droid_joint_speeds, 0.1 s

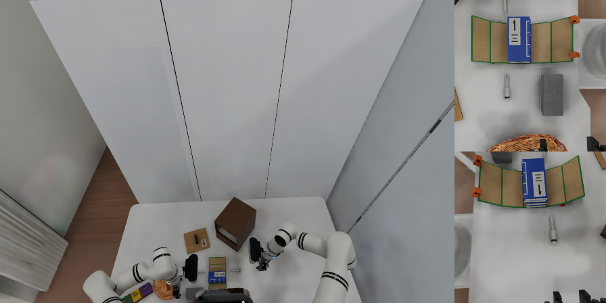R joints 58 70 -158 -84 97 49 -46, 320 -164 96, 1 24 -97, 100 0 0, 26. L joints -39 -86 119 118 117 105 199, 228 197 148, 0 1 -100, -100 -3 0, 53. Camera -48 -35 1271, 69 -1 -72, -4 -100 -3

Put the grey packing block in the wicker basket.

[0.00, 0.00, 0.00, 0.00, 0.00, 0.00, 0.00, 0.58, 0.16, -0.10, 0.26, -0.23, 0.31, -0.22, 0.19, 0.09]
